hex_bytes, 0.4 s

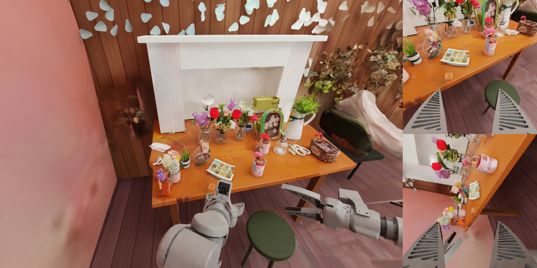R 322 539 385, -75 31 58, 33 94 -7, 119. L 94 557 390, 25 66 71, 94 0 -34, 119. Base. Camera 681, 0 54 84, 100 0 0

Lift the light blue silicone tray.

80080080080080080002680080080080080080002B8E985C7D7
